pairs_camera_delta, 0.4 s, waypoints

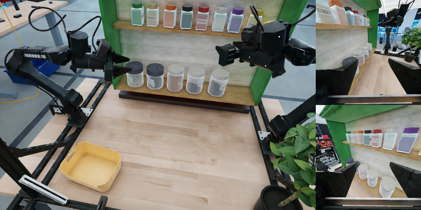R 248 -211 679, -47 -48 75, 88 -30 36, 79. L -120 -161 755, 96 1 28, 21 65 -73, 74. Camera 717, 1 -75 -66

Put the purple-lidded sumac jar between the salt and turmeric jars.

done
